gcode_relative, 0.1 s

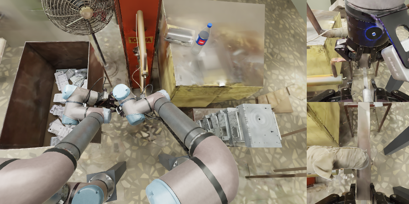R 426 -18 161, -3 -21 -98, -99 17 -1, 26. L 453 72 203, -14 -76 -64, -98 18 0, 34. Camera 188 -12 1050, 29 -13 -95, -17 -98 8

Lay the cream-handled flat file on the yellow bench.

T1 G91 G1 X-5.3 Y0.9 Z0.2 A0.0 B0.0 C0.0 S0.0
T2 G91 G1 X0.8 Y4.2 Z3.7 A0.0 B0.0 C0.0 S34.3
